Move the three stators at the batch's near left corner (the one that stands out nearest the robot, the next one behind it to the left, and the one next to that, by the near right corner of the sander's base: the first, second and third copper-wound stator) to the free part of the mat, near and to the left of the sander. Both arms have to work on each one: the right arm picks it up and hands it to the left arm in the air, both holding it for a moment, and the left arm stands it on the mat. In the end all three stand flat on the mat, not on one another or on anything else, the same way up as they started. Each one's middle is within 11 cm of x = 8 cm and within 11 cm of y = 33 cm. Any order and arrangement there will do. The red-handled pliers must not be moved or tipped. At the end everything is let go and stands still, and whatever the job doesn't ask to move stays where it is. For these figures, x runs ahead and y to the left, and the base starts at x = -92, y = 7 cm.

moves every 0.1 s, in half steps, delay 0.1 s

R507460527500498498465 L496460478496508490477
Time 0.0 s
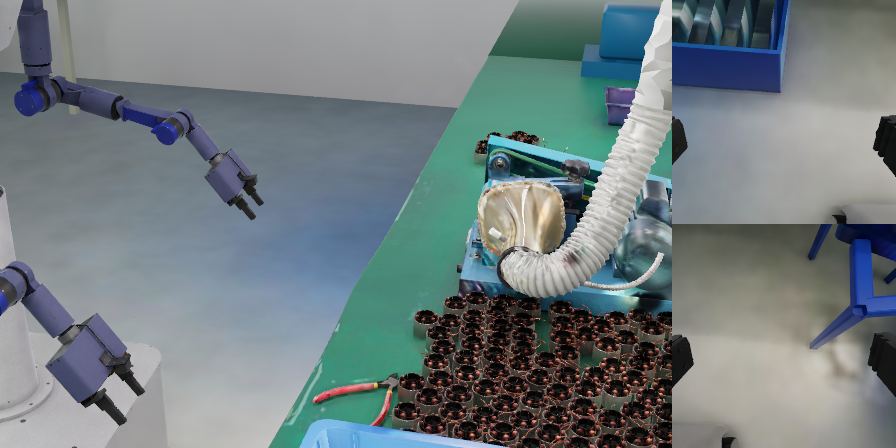C524 R411736596559580489485498401083e281666615 L447736811560580491485500401082e317664836 E500542

R518420556501496494465 L492418467493516483477
R519410564503496493479 L489408461493520481490
R519410564503496493494 L490410463493518481500
R519408564501494492500 L490410463493518481500
R519408564501494494500 L490410463495520481500
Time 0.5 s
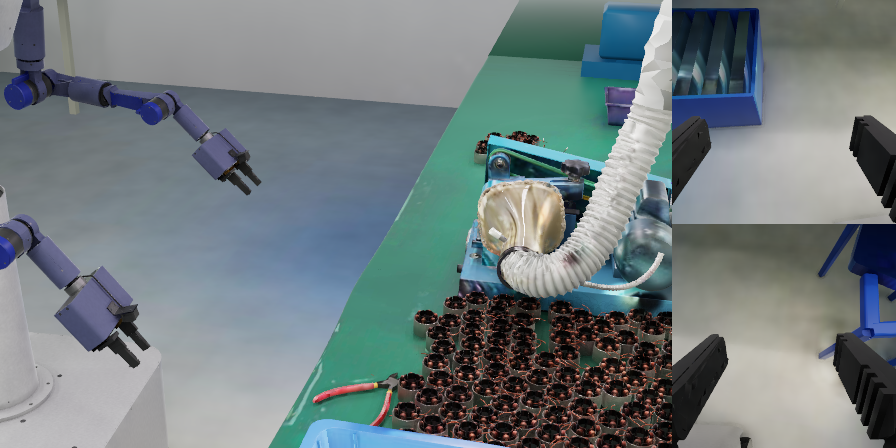C524 R415716610563577492490498401050e282666621 L447713799570567475470497405061e312662841 E500542

R519410564503496493500 L489410461493518481500
R521408565503496491500 L489410461493518481500
R519408566503496493500 L491410461495520481500
R519408564503496493500 L491410461493520481500
R521408563501494494500 L491410461493518481500
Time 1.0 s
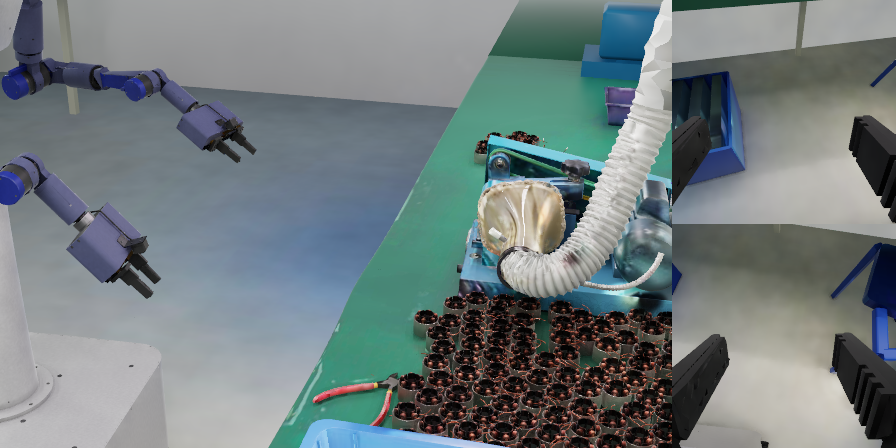C524 R419691627567574495494499400049e287666631 L444688786575550457452498413061e309658852 E500542

R521408565501494494500 L491410461495518481500
R513446538503498495500 L495450481496510489500
R506486511 L500490502
L501502506
L499502506
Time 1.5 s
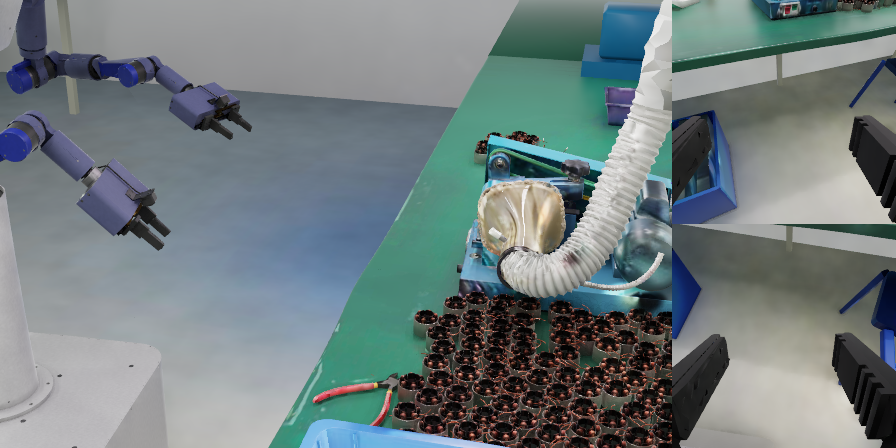C524 R422676637570571498497500400049e294666638 L442673779575539447443500418061e311655858 E500542

L499502506
L501500506
L501500504
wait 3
B505500500
B510500500
B514500500
B518500500
B519500500
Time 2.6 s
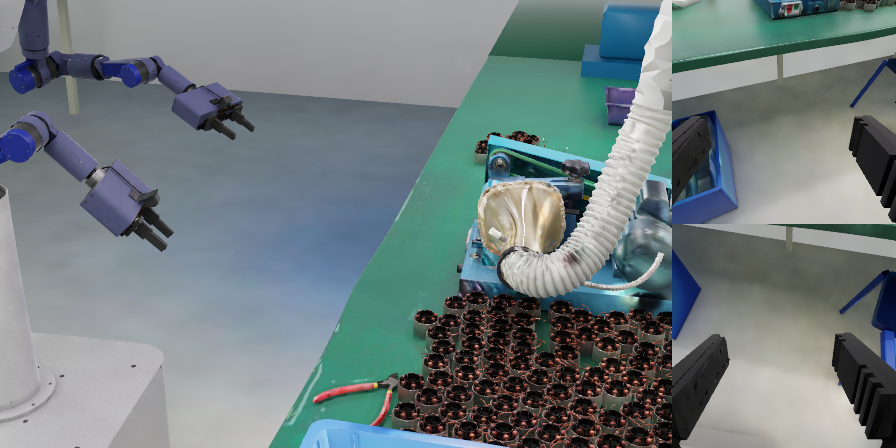C524 R424677637570571498497500400049e296666637 L445673779575540448443500418061e313655858 E500542

B519500500
B519500500
B519500500
B519500500
B519500500
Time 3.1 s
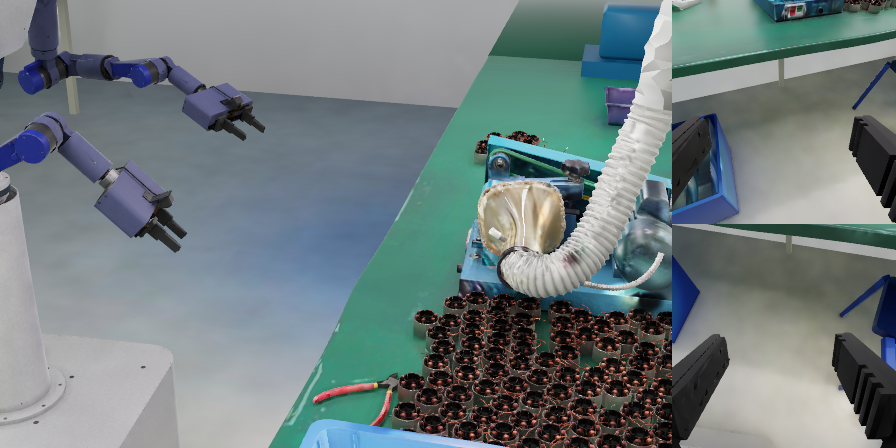C524 R431677636570571498497500400049e303666636 L451673778575540448443500418061e319655857 E500542

B519500500
B519500500
B519500500
B520500500
B520500500
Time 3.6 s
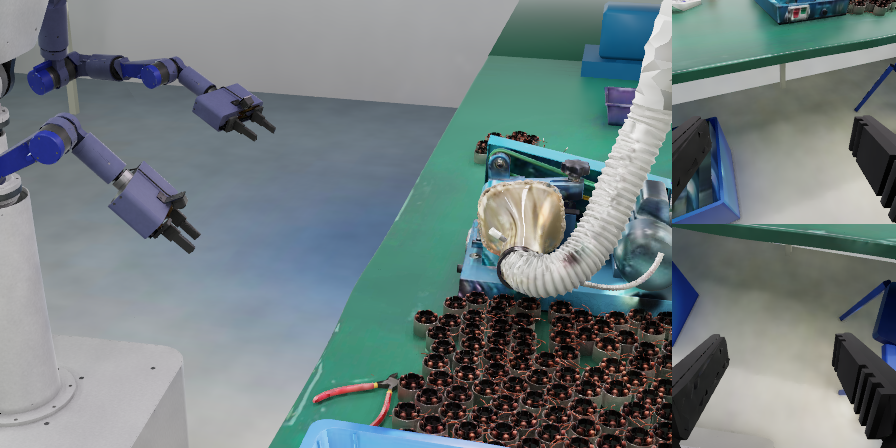C524 R437677635570571498497500400049e308666635 L457673777575540448443500418061e325655856 E500542

B520500500
B519500500
B519500500
B519500500
B519500500
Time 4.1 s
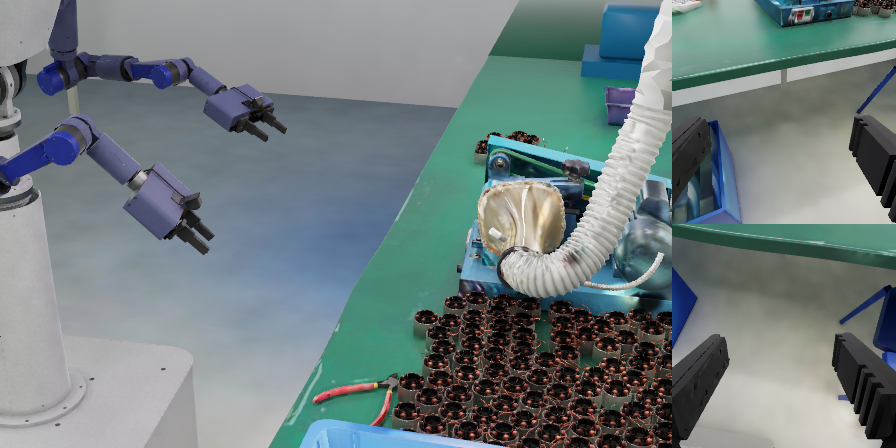C524 R443677633570571498497500400049e315666634 L463673775575540448443500418061e331655855 E500542

B519500500
B519500500
B519500500
B519500500
B520500500
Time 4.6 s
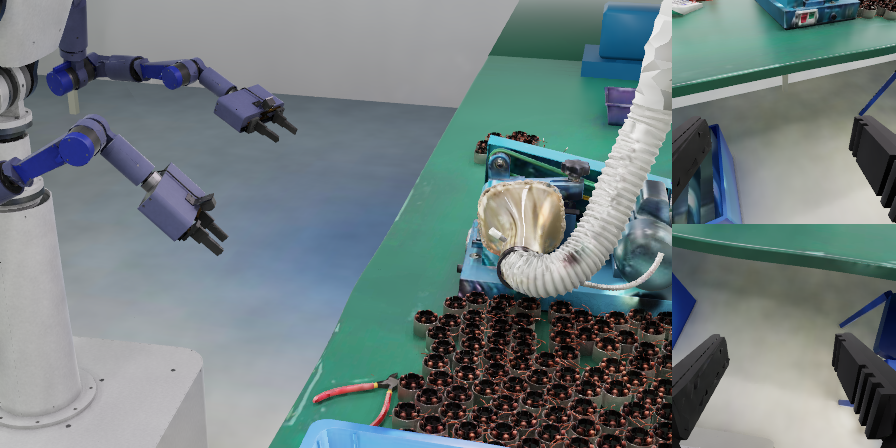C524 R449677632570571498497500400049e321666633 L470673774575540448443500418061e338655853 E500542

B520500500
B520500500
B519500500
B519500500
B519500500
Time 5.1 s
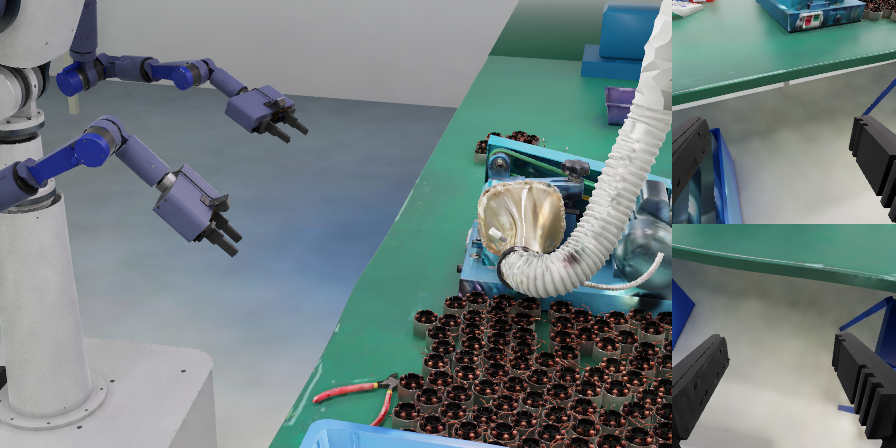C524 R456677631570571498497500400049e327666632 L476673773575540448443500418061e344655852 E500542

B519500500
B519500500
B519500500
B519500500
B519500500
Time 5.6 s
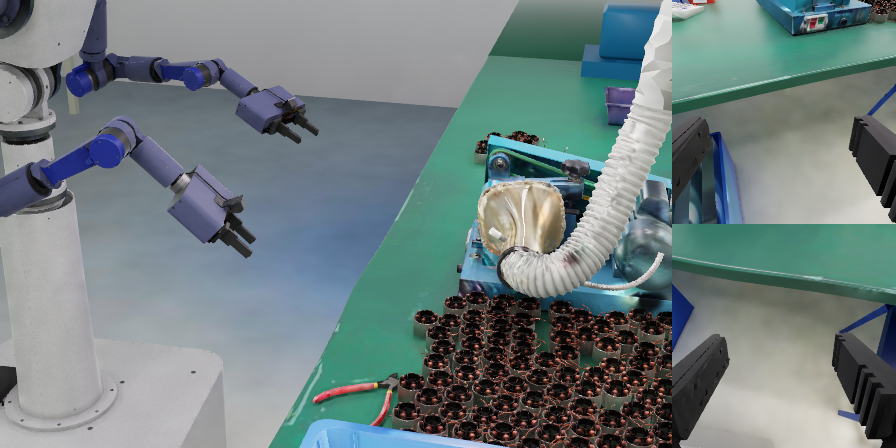C524 R462677630570571498497500400049e334666631 L482673772575540448443500418061e350655851 E500542

B519500500
B520500500
B520500500
B520500500
B519500500
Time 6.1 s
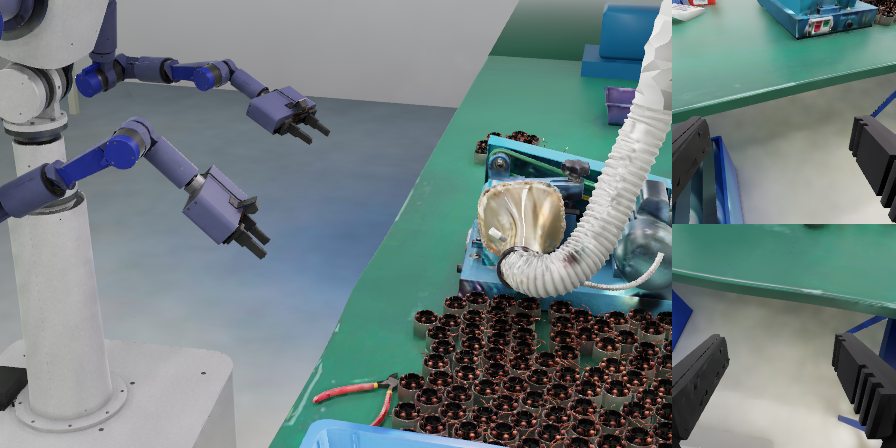C524 R469677629570571498497500400049e341666630 L489673771575540448443500418061e357655850 E500542

B519500500
B519500500
B519500500
B519500500
B519500500
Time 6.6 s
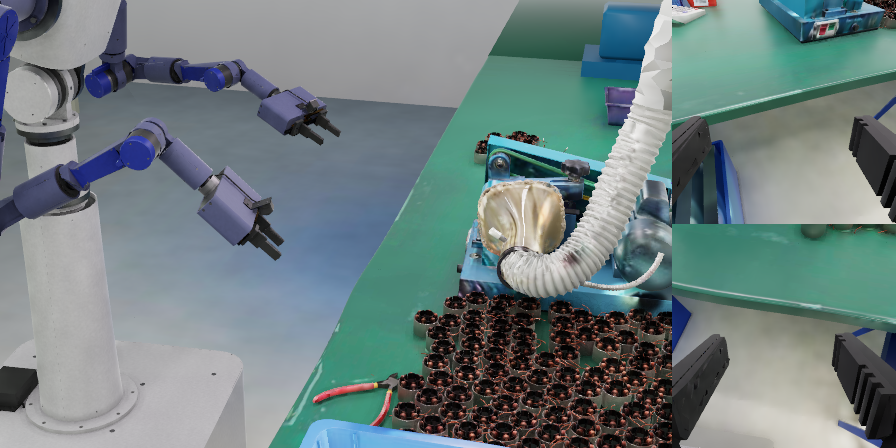C524 R475677628570571498497500400049e347666629 L495673770575540448443500418061e363655849 E500542

B519500500
B520500500
B520500500
B520500500
B519500500
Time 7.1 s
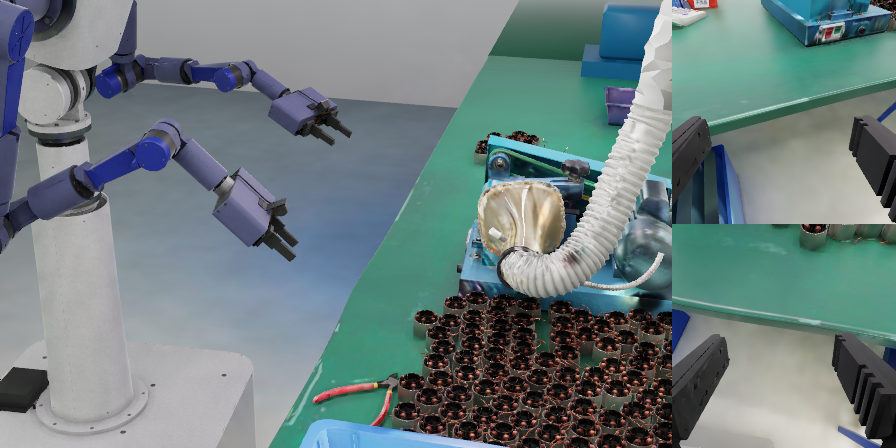C524 R481677627570571498497500400049e353666628 L502673769575540448443500418061e370655848 E500542

B519500500
B519500500
B519500500
B519500500
B519500500
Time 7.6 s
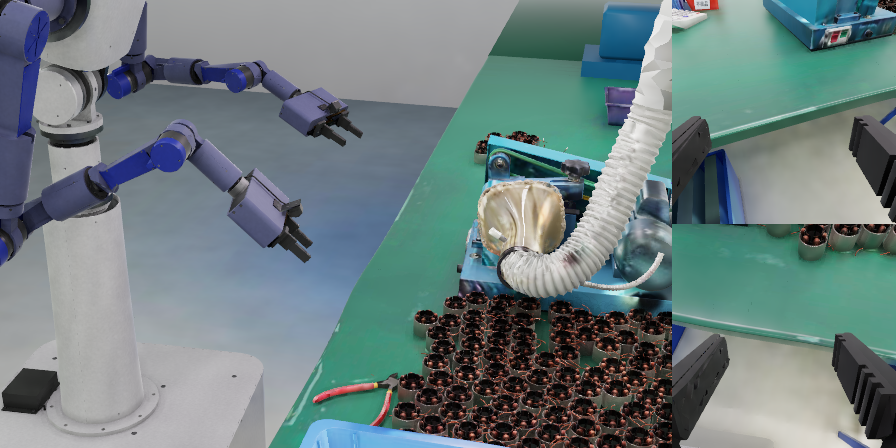C524 R487677626570571498497500400049e359666627 L508673768575540448443500418061e376655847 E500542

B519500500
B519500500
B520500500
B520500500
B520500500
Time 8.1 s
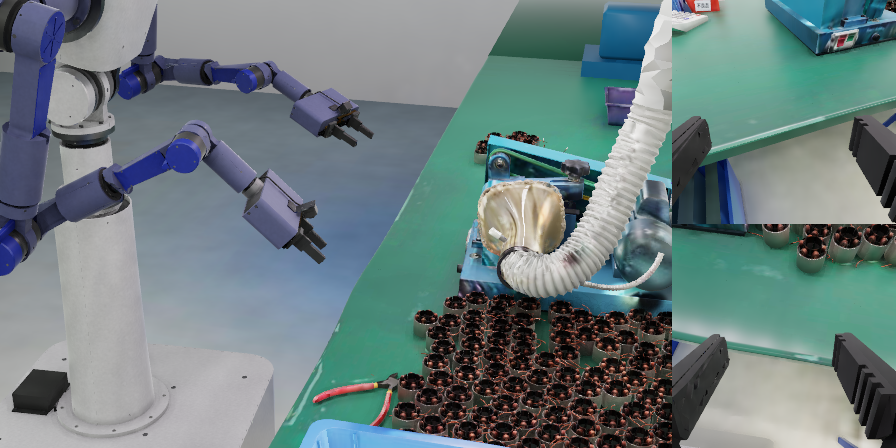C524 R493677625570571498497500400049e365666626 L514673767575540448443500418061e381655846 E500542

B519500500
B519500500
B519500500
B519500500
B519500500
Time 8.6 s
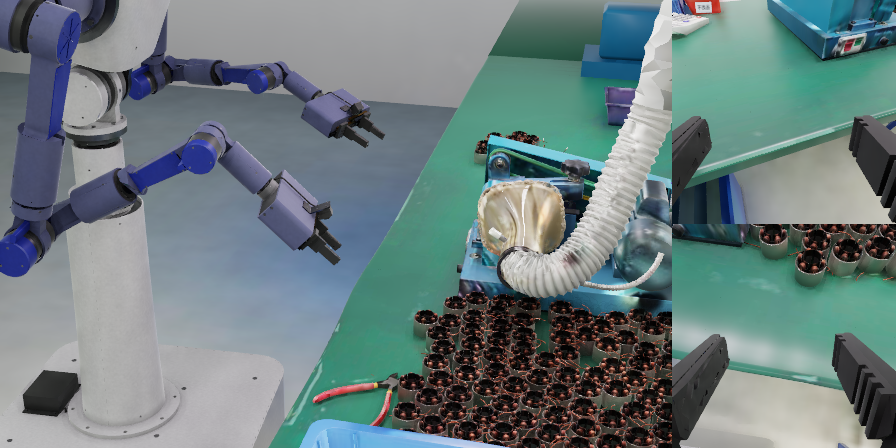C524 R499677624570571498497500400049e371666624 L520673766575540448443500418061e388655845 E500542

B519500500
B519500500
B520500500
B520500500
B520500500
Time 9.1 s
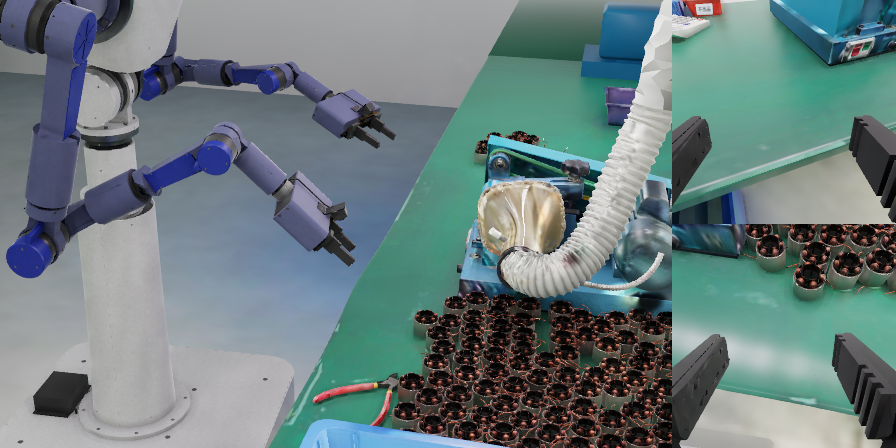C524 R506677623570571498497500400049e378666623 L526673765575540448443500418061e394655844 E500542

B519500500
B519500500
B519500500
B519500500
B519500500
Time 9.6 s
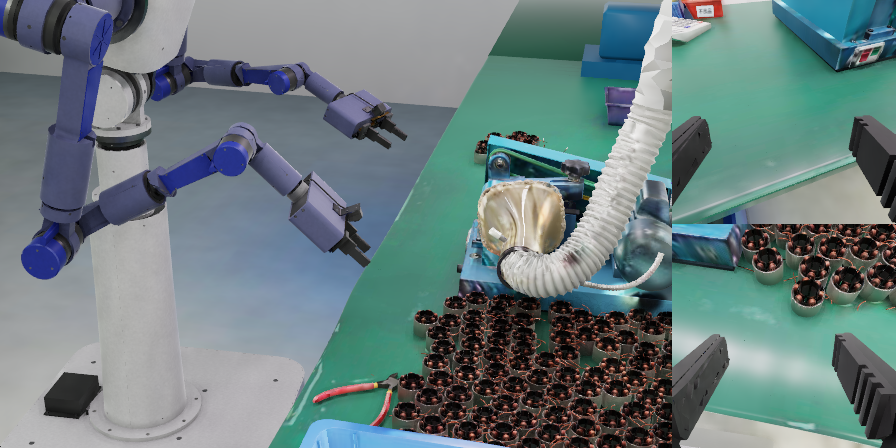C524 R513677621570571498497500400049e385666622 L533673763575540448443500418061e401655843 E500542

B519500500
B519500500
B519500500
B520500500
B520500500
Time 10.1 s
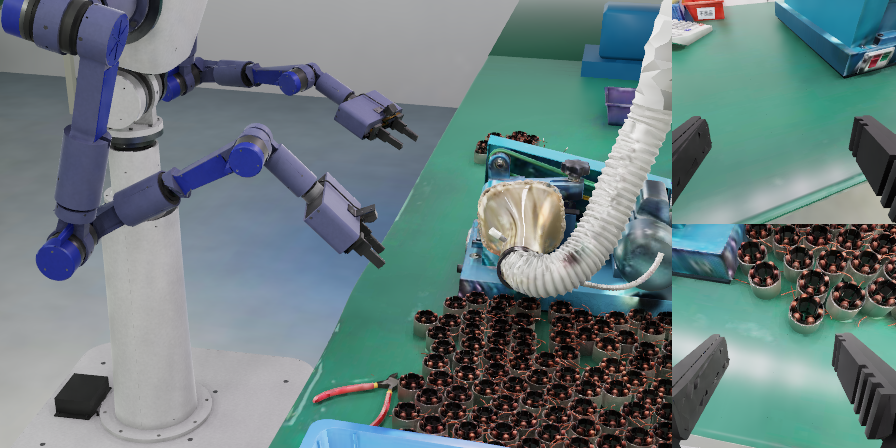C524 R519677620570571498497500400049e390666621 L539673762575540448443500418061e407655842 E500542

B515500500
B509500500
hold
hold
hold
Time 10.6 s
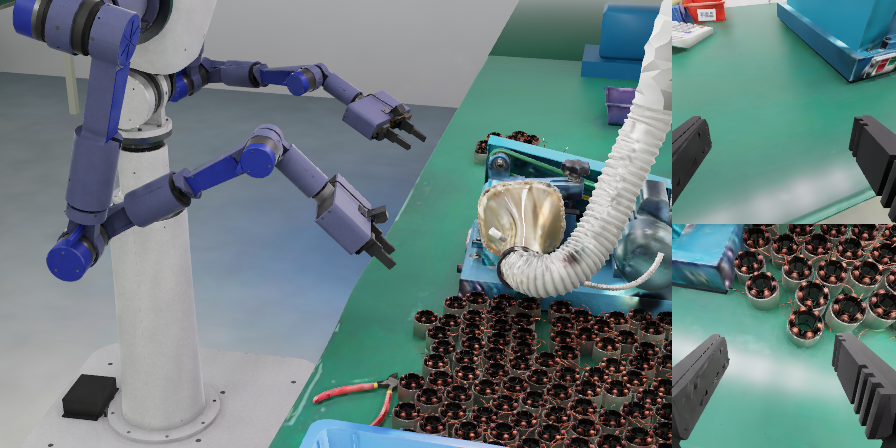C524 R522677620570571498497500400049e394666621 L543673762575540448443500418061e411656840 E500542

hold
L499504496e504500499
L501516484500504502500e508508490
L504530465501508504500e516516473
L507538444499510504500e519524458
L505546424499514504500e525526447
L502548404497518505500e532528436
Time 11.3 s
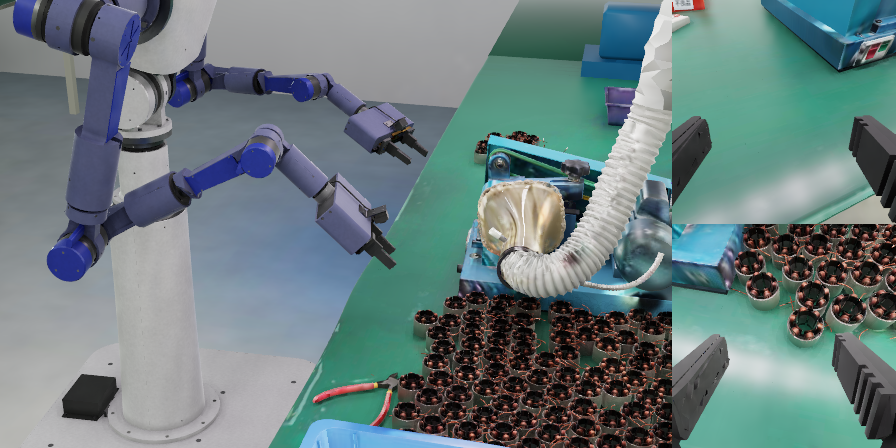C524 R522677620570571498497500400049e394666621 L543681753571542443438499422061e414659834 E500542

L501544386494520503500e536528427
L498538368494524501500e541526420
L493528355492528499500e544524415
L490514346489528498500e548518413
L482502339489528496500e548512411
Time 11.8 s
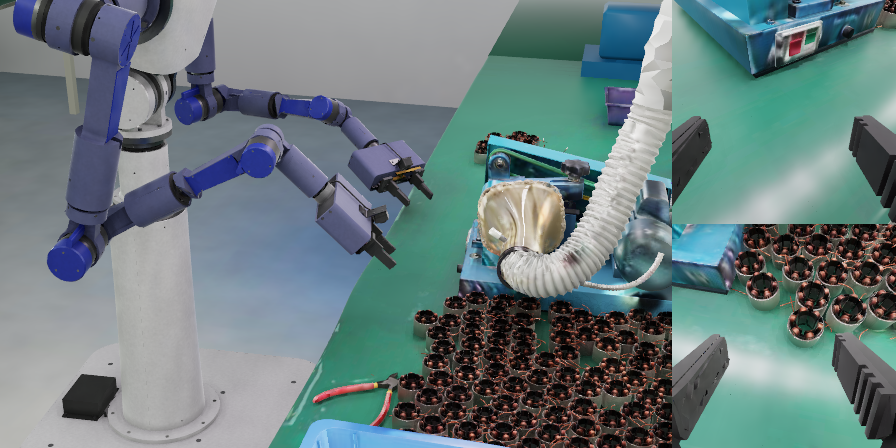C524 R522677620570571498497500400049e394666621 L541693715553539425420496441061e425665812 E500542

L479488339489528494500e548506413
L475478344487528494500e546502415
L473468352486528492500e543496420
L469462369486524490500e538492428
L471460389488520492500e530492440
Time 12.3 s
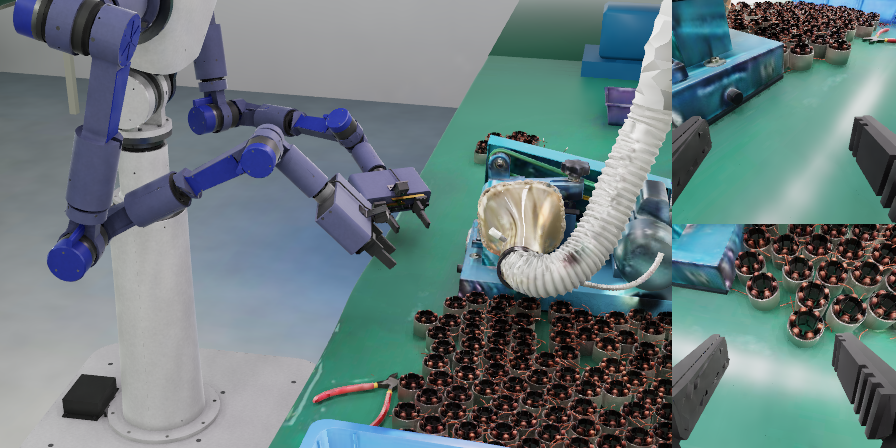C524 R522677620570571498497500400049e394666621 L534688678536528411407497462061e436666792 E500542

L474464409491516493500e526490451
L481472434493512493500e520492464
L490484463495508497500e511496480
L498492486e505498491
hold
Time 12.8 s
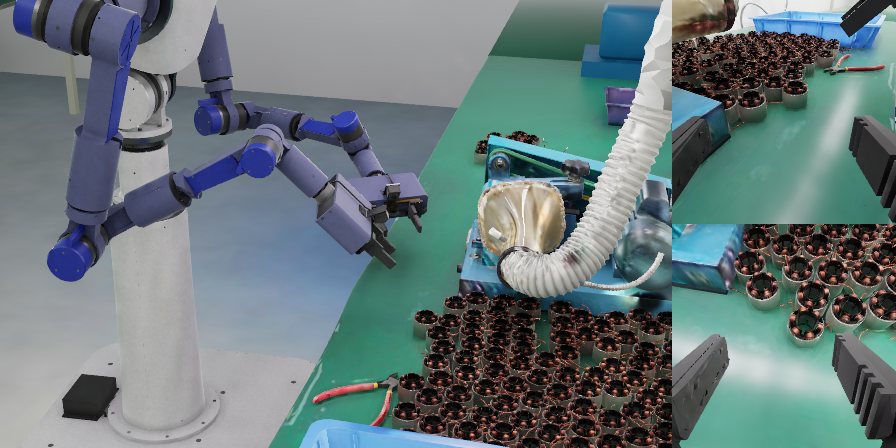C524 R522677620570571498497500400049e394666621 L529681659526520406403500474061e441664782 E500542

hold
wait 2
R507510493500506500500e498498511
R523536480500522500500e503492542
R536562472500534500500e509484574
R535572480500536500500e511478587
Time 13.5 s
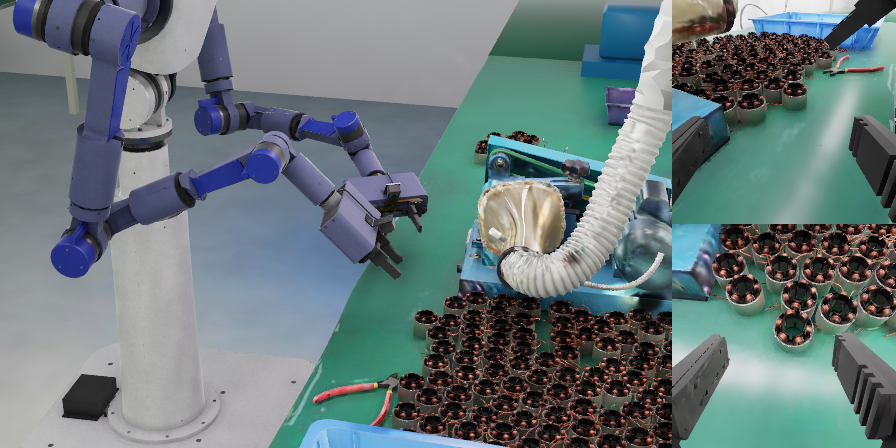C524 R526682616570571490485500401049e395665626 L529681659526520406403500474061e441664782 E500542

R525566494500528500500e512476579
R515544504498516500500e509482553
R505516503500506500500e504492522
hold
hold
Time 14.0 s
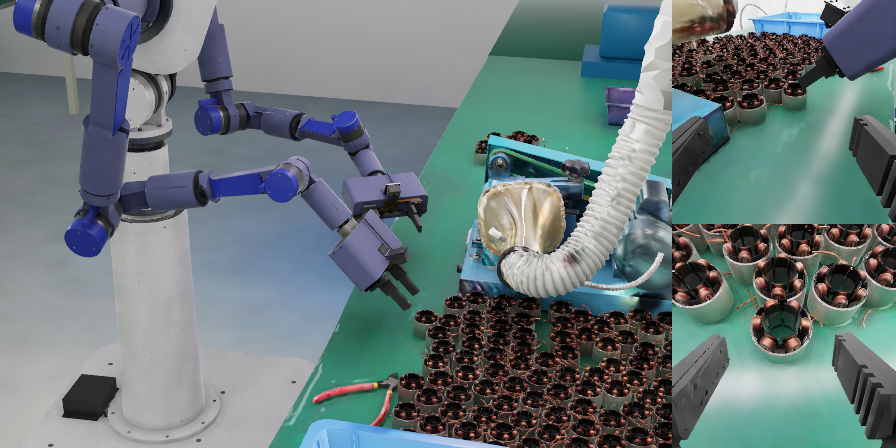C524 R531694615567571477468499405049e397661640 L529681659526520406403500474061e441664782 E500542

hold
hold
R508508499
R516518497
R517522495
R513518496
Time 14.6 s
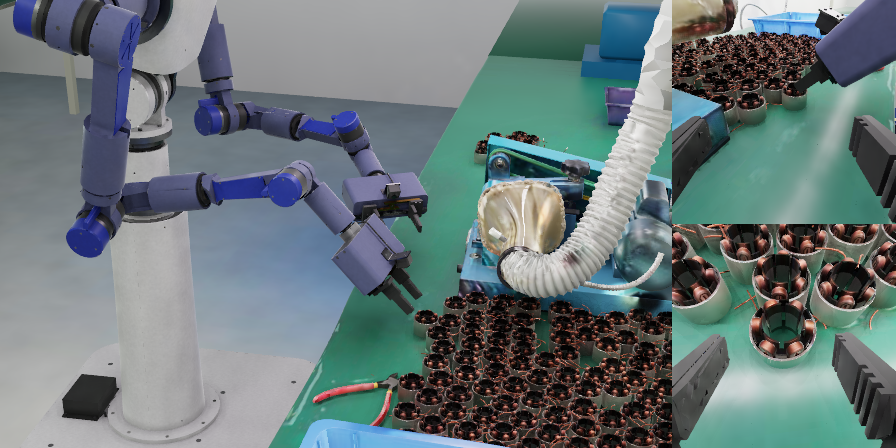C524 R532696615567571477468499405049e398661640 L529681659526520406403500474061e441664782 E500542

R515516495
R517518493
R513512494
R513504496
R517502495
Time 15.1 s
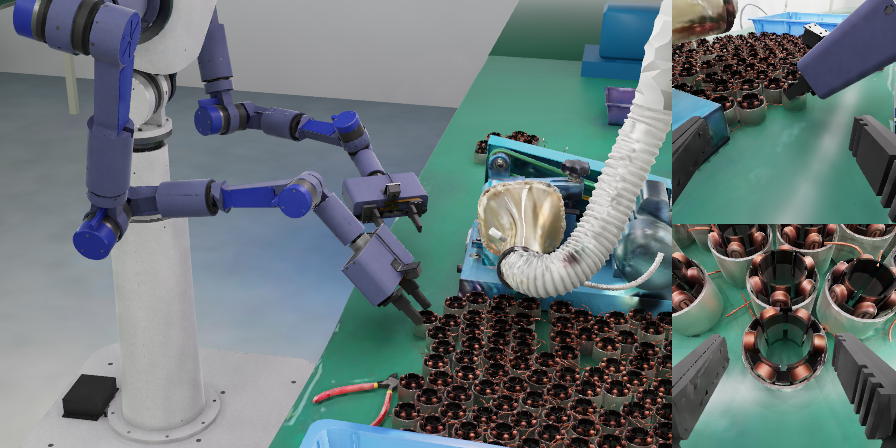C524 R536700613567571477468500405049e401662638 L529681659526520406403500474061e441664782 E500542

R511500496500500500460
R504498497500500500460
R500500500500500500461
R500500500500500500461
R500500500500500500461
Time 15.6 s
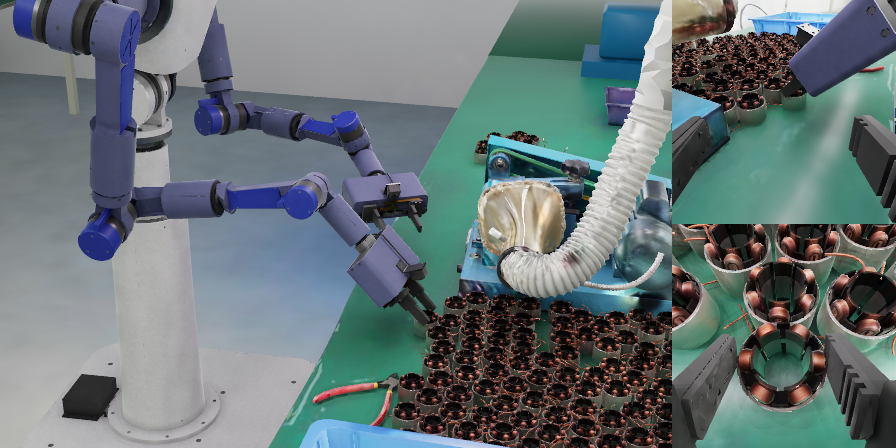C524 R538700613567571477468500405040e403662638 L529681659526520406403500474061e441664782 E500542

R494486503
R489472508
R492464534500486500490
R493462556500472500490
R494460558500470500490
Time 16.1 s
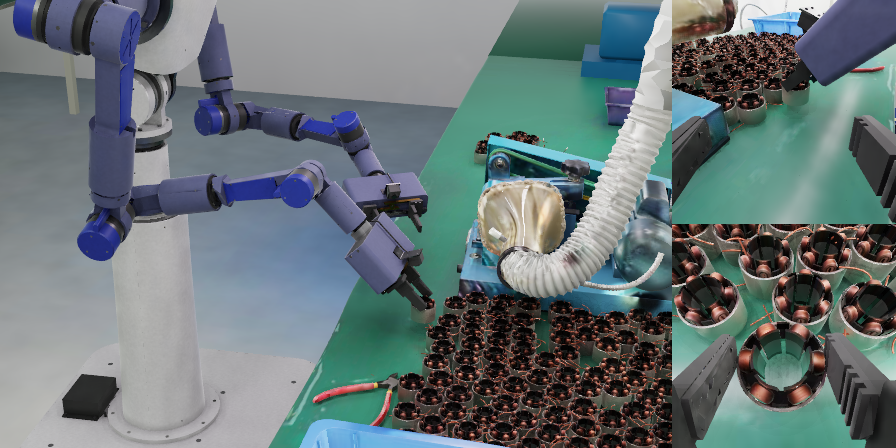C524 R537694618568571482475500403040e403662637 L529681659526520406403500474061e441664782 E500542

R492460558500470500490
R494460560500470500490
R494460558500470500490
R494460558500470498490
R494460558500470498490
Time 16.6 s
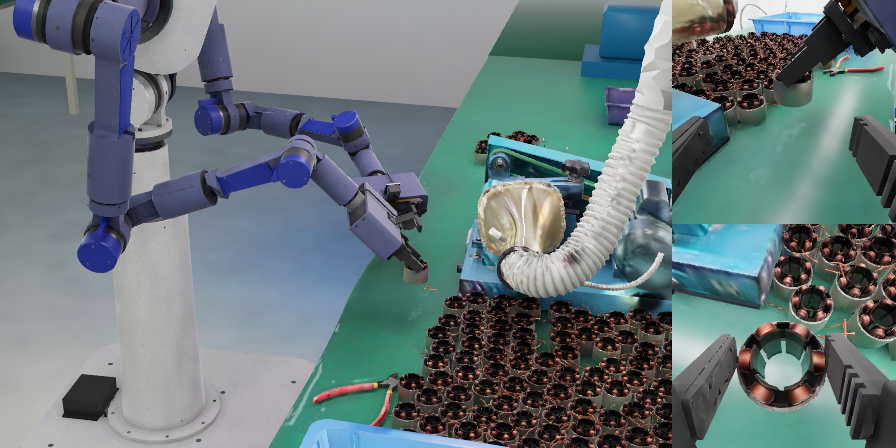C524 R534683636570571505507499400040e404665628 L529681659526520406403500474061e441664782 E500542

R494460560500470500490
R494458560500470500490
R494458558502470500490
R494460558500470500490
R496478533500482500490
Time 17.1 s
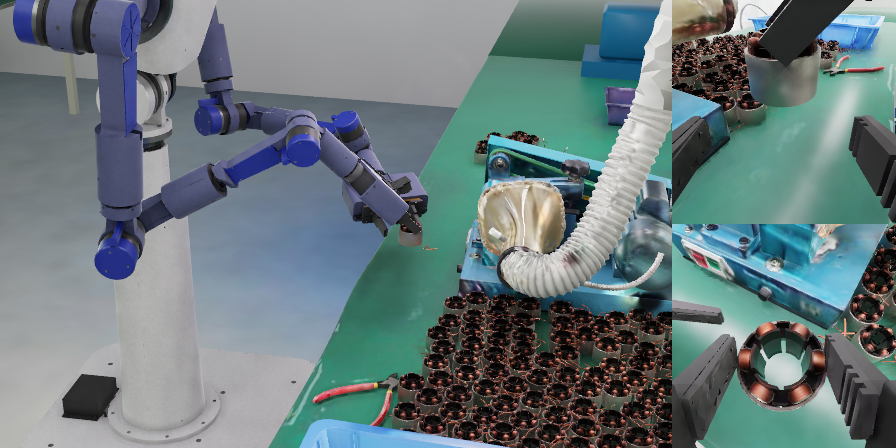C524 R532672652565572525536500407040e410665623 L529681659526520406403500474061e441664782 E500542

R499492506
hold
hold
hold
L504490487
L510480474502498500500
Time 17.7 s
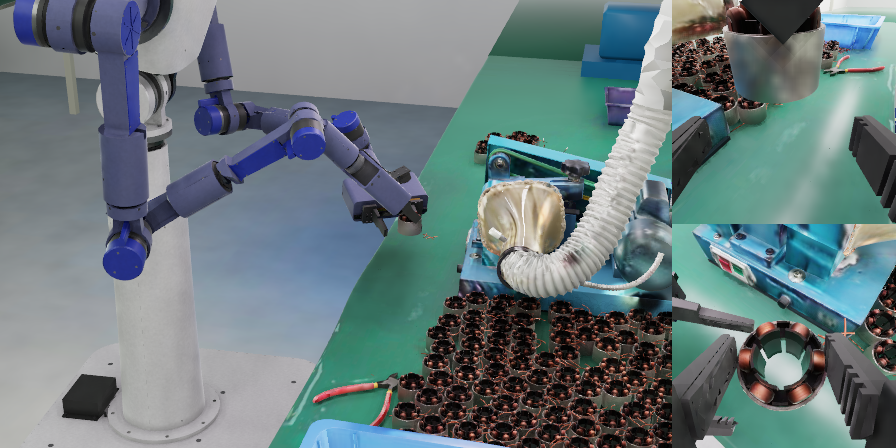C524 R533671653565571527538500408040e412665622 L529681659526520406403500474061e441664781 E500542

L511476472
L509478472
L508482476
L507486483
L505494491500500500460
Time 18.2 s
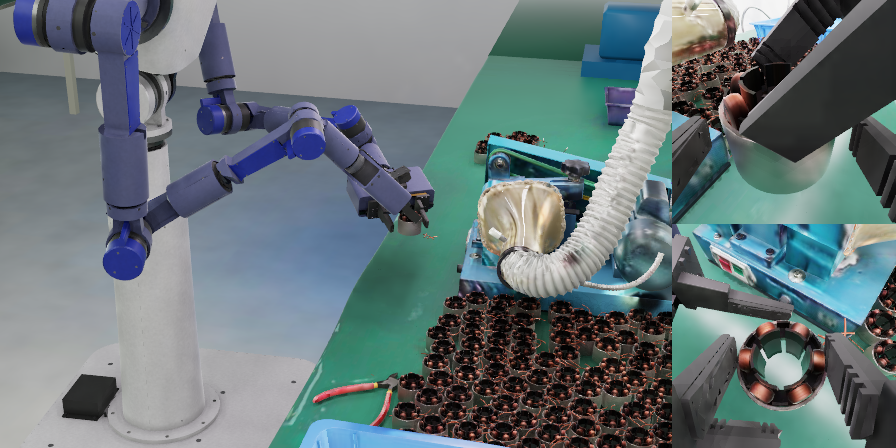C524 R533671653565571527538500408040e412665622 L532675652526521406404501473061e444663776 E500542

L502498498500500500460
L500500500500500500460
L500500500500500500461
L500500500500500500461
L500500500500500500461
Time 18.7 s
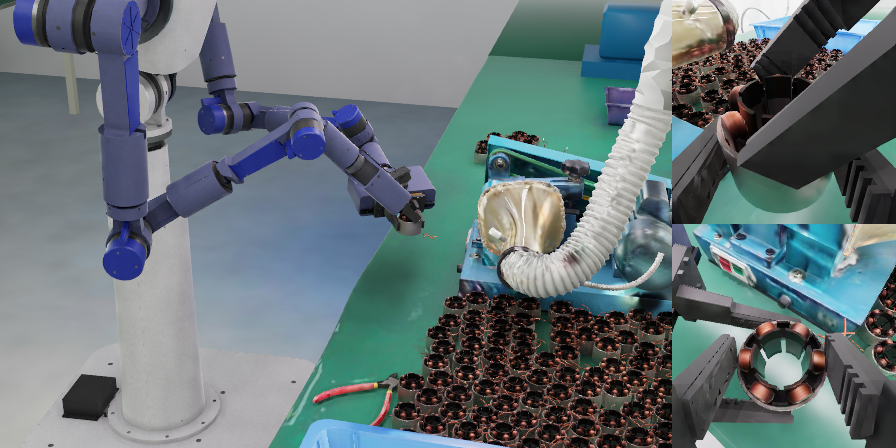C524 R533671653565571527538500408040e412665622 L532675652526521406404500473039e444662775 E500542

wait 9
R500502500500500500514
R500500500500500500511
R500500500500500500507
hold
hold
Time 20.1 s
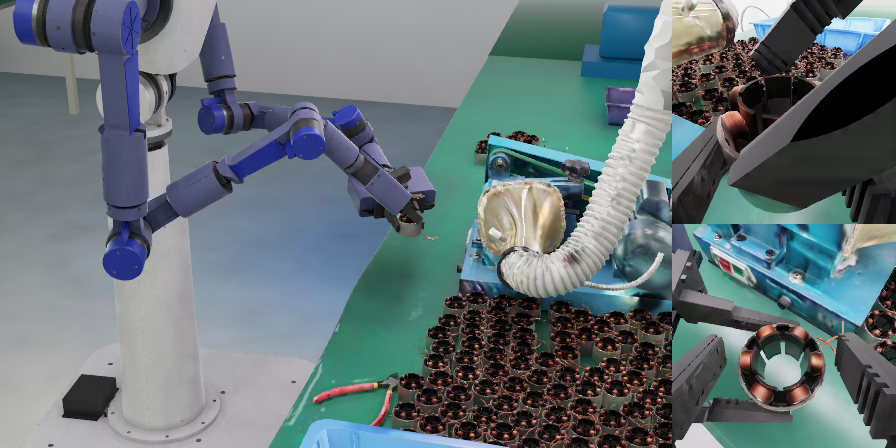C524 R533671653565571527538500408051e412665622 L532676652526522406404501473039e444662775 E500542

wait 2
R489484496
R478470492
R472454464
R467442437
R479468461
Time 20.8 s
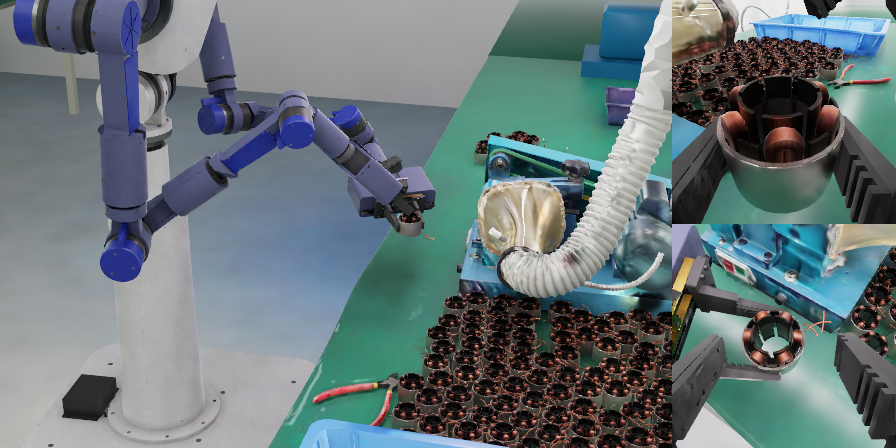C524 R526661646565571527538501408051e412666620 L532676652526522406404501473039e444662775 E500542

R496494490
hold
hold
L516506520498496502490e499502506
L557518571496484503490e494508521
L603534639497470505490e484514539
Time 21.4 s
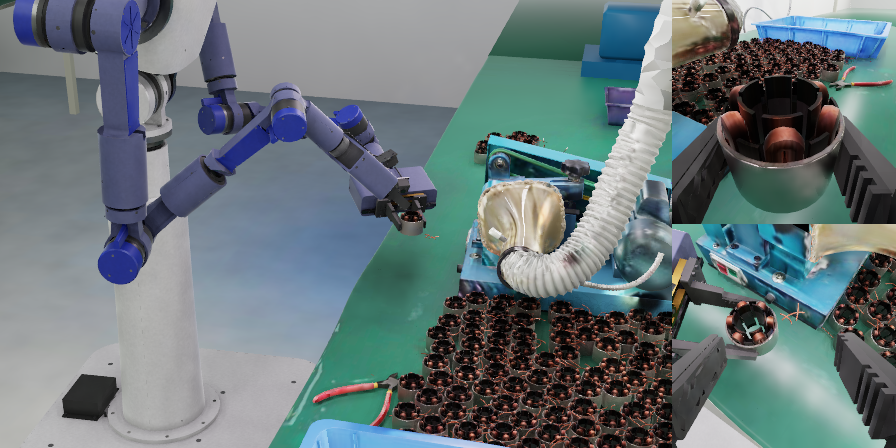C524 R526660644566571526538500407051e413666618 L538676658531520407405500469039e443663778 E500542

L633548704497458505490e477516553
L638556758498450502490e468518562
L626554793500448502490e465516567
L601546801504448499490e466512563
L573534780506452499490e469508554
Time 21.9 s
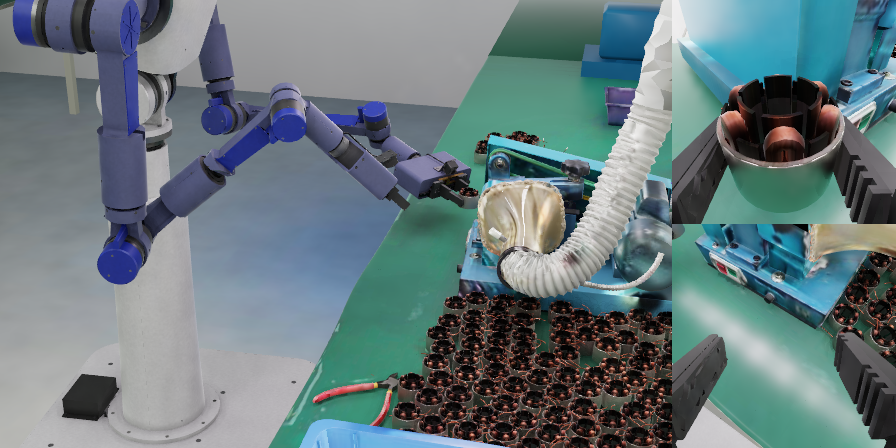C524 R526660644566571526538500407051e413666618 L570688719565520427425497433039e437667790 E500542

L543522724504464497490e475504541
L520510637504480497490e484502527
L505504550502492500490e494500511
L499502506
hold
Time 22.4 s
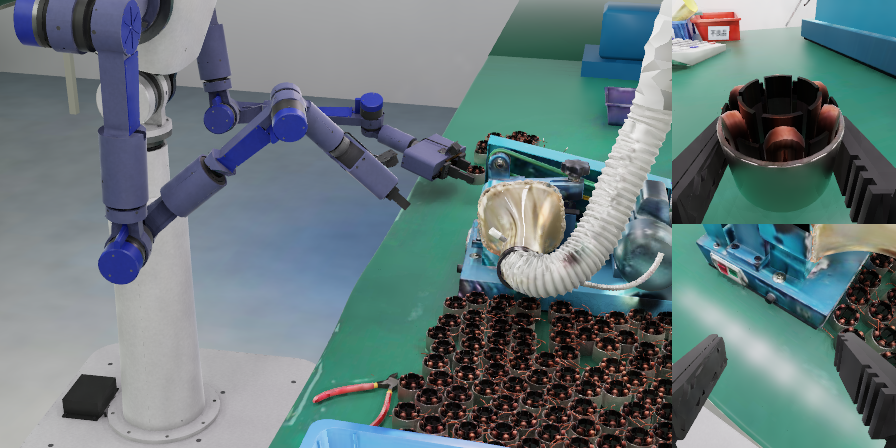C524 R526660644565571527538500407051e413666618 L577693760580521444443501418039e432668799 E500542

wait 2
L500512500
L502524500
L502528502
L502526502
L502526500
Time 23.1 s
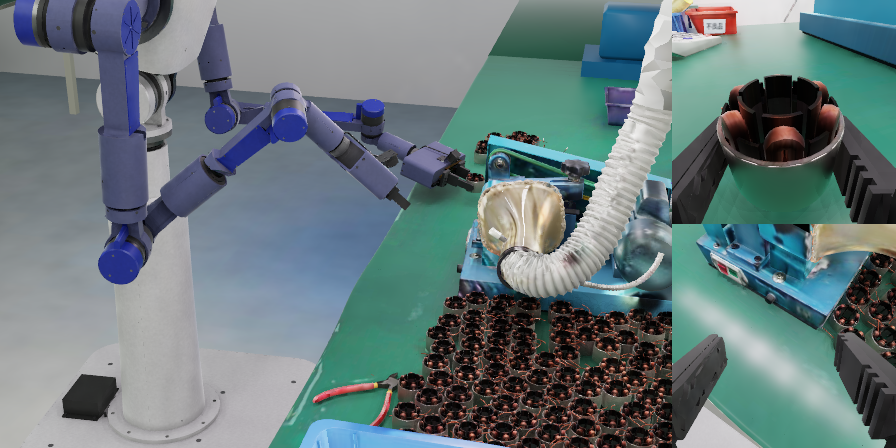C524 R526660644565571527538500407051e413666618 L577698759580521444443500418039e432668799 E500542

L500518500
L500514500
L500518500
L500516500
L500512500
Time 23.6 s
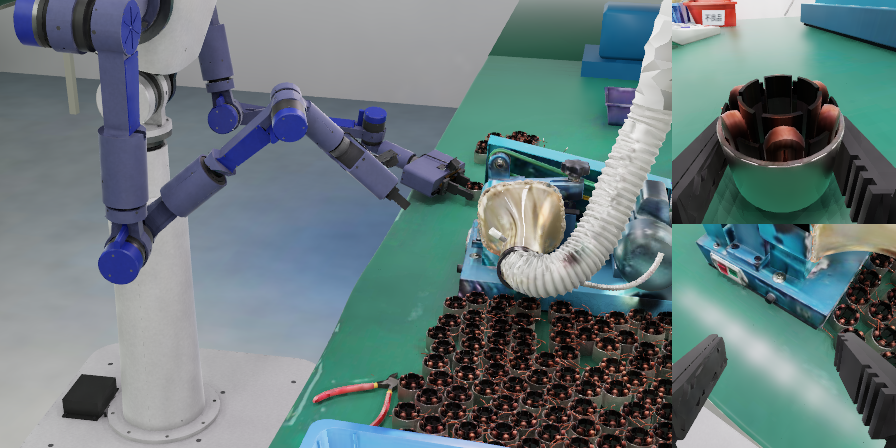C524 R526660644565571527538500407051e413666618 L577703760580521444443500418039e434668799 E500542

L502506500
L502504500
L500502500500500500514
L500500500498500500512
L500500500500500500509
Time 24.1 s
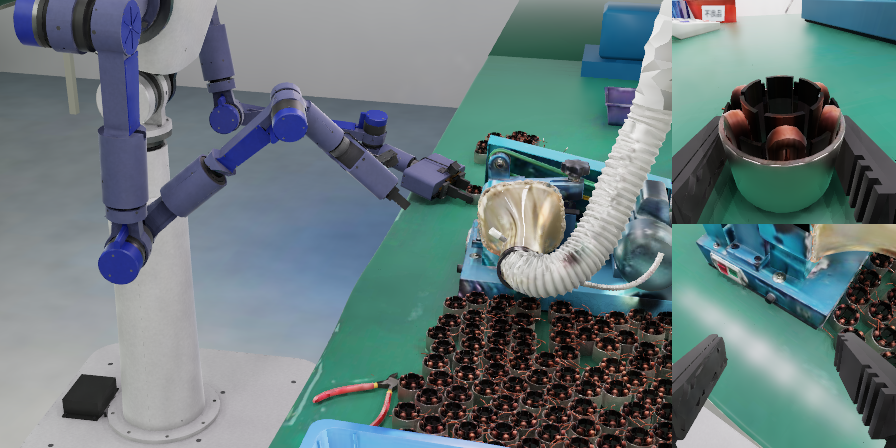C524 R526660644565571527538500407051e413666618 L578704760581521444443500418052e434668799 E500542

hold
hold
hold
L485482509
L473462519
L467450522
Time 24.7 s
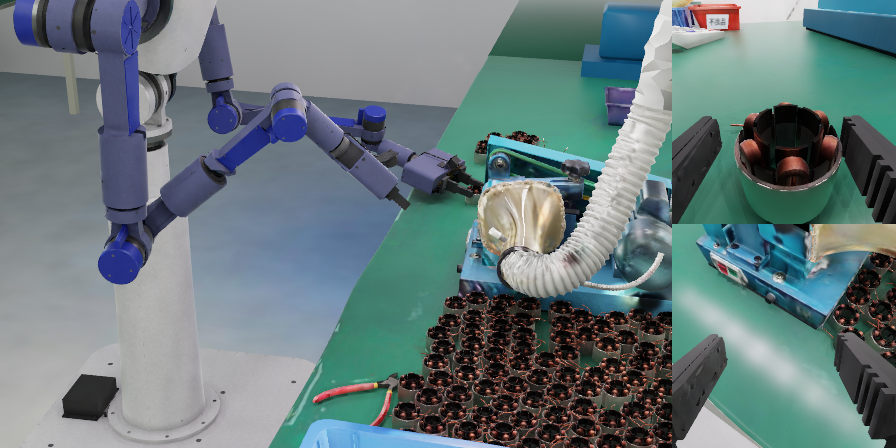C524 R526660644565571527538500407051e413666618 L576699762581520445443500418052e431668800 E500542

L466442524
L465440522500502500508
L467438522500502500508
L482466513
L494494503
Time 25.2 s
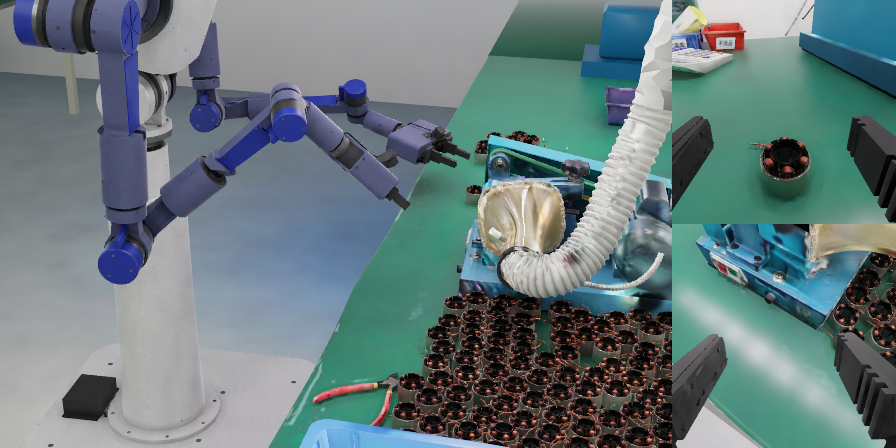C524 R526660644565571527538500407051e413666618 L569685767580519444443499418059e423667803 E500542

hold
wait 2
L497502472500504502500e503500493
L491504398498516502500e515502483
L478504309494530501500e531502470
L454498244494542501500e543500456
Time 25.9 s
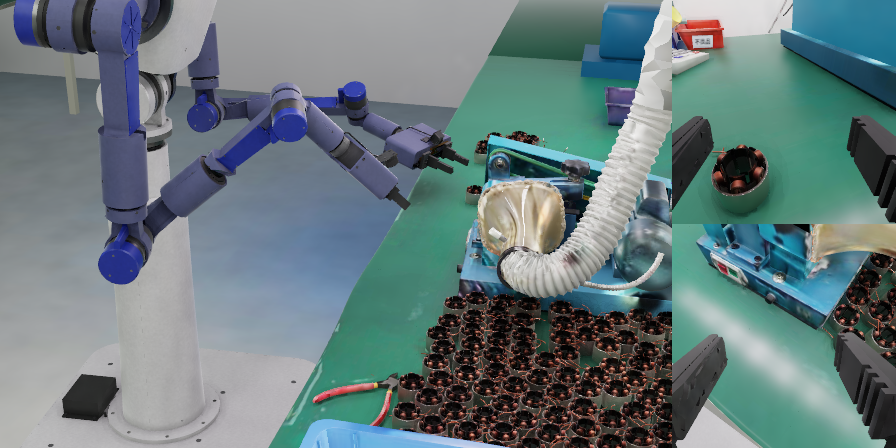C524 R526660644565571527538500407051e414666618 L566686752575521437436498423059e424667801 E500542

L426490210496552501500e552498449
L397482207498554500500e553494444
L380480234502550498500e549492445
L379482279503546495500e542490450
L396486339503536495500e534490460
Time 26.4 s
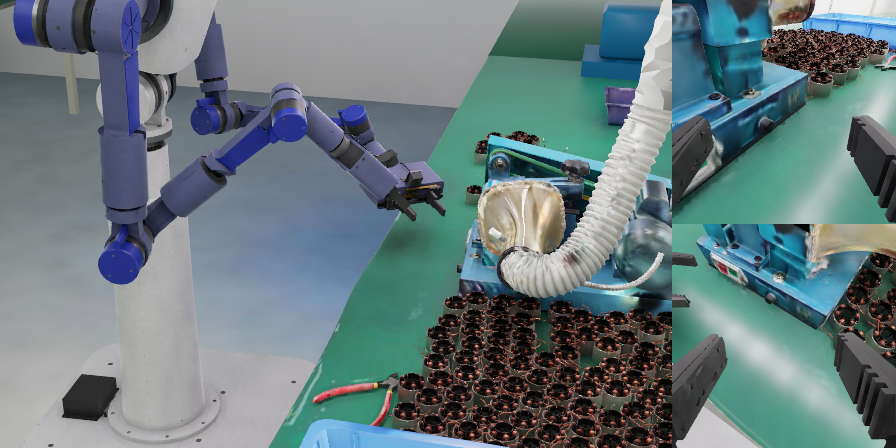C524 R526660644565571527538500407051e413666618 L540683678538520410408497461059e436666788 E500542

L436490408503520495500e518494475
L476498468502508498500e507498491
L497498494
hold
hold
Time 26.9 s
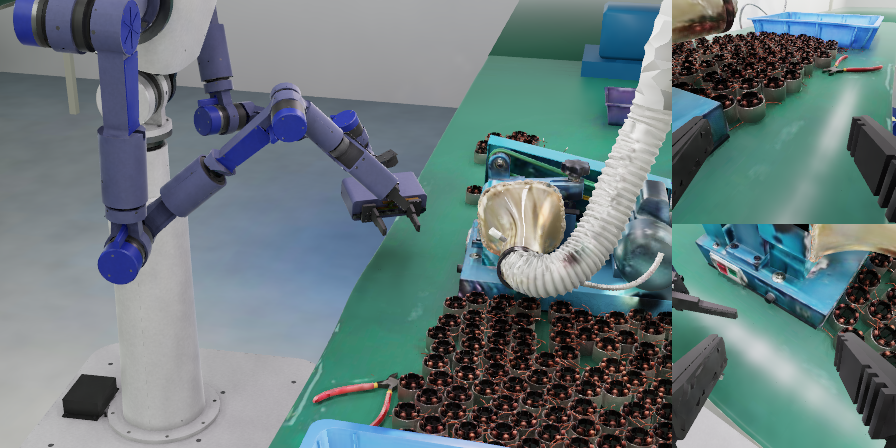C524 R526660644565571527538500407051e413666620 L528681660525520405403500474059e441665783 E500542

hold
R509508494500506500500e497500507
R534528476504522499500e492498526
R559556455506538501500e488494549
R565582444505548503500e487488565
R559598441500550502500e486484571
R544602450498544500500e484482572
